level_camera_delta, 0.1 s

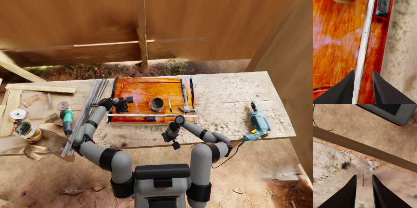R 83 1220 446, 1 100 -1, -90 1 -43, 23. L -222 1096 624, 43 90 8, 17 1 -99, 27. Camera 1234, -1 85 52, 100 1 0

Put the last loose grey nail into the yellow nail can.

R500504502500501500501 L500500500500500500501
